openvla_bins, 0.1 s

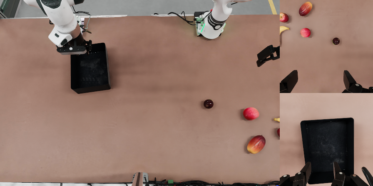R -305 -213 889, -4 31 95, -99 8 -7, 50. L 481 -107 612, 8 33 94, -100 4 7, 89. Camera 1064, -2 -33 -94

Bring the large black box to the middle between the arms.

141 126 145 127 127 125 143 128 128 128 128 128 128 254
